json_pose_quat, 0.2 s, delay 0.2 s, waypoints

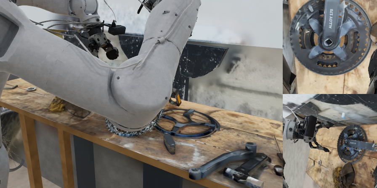R 548 -125 306, 53 80 -29, 32 -51 -80, 120. L 520 137 136, 11 -42 -90, -97 -26 0, 99. Camera -110 -767 360, 64 70 -32, 74 -67 0
{"right": {"position": [0.548, -0.125, 0.306], "rotation": [0.497, -0.804, 0.005, -0.326], "gripper": 0.120}, "left": {"position": [0.520, 0.137, 0.136], "rotation": [0.137, 0.774, -0.592, 0.176], "gripper": 0.099}}

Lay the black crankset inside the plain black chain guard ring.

{"right": {"rotation": [0.499, -0.804, 0.003, -0.324]}, "left": {"position": [0.520, 0.137, 0.162], "rotation": [0.158, 0.770, -0.583, 0.207], "gripper": 0.100}}
